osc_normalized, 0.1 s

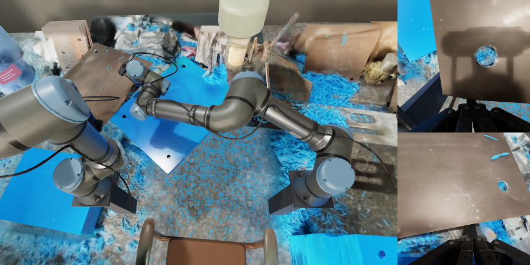R 571 331 27, 49 20 -85, 76 -57 31, 1. L 238 508 9, -28 -8 -96, 85 -49 -20, 1. Camera -228 -15 1005, 45 2 -89, 1 -100 -2

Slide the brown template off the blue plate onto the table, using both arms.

[-0.013, 0.008, 0.006, 0.008, 0.015, -0.001, 1.00, -0.002, 0.017, -0.002, -0.003, 0.002, -0.012, 1.00]
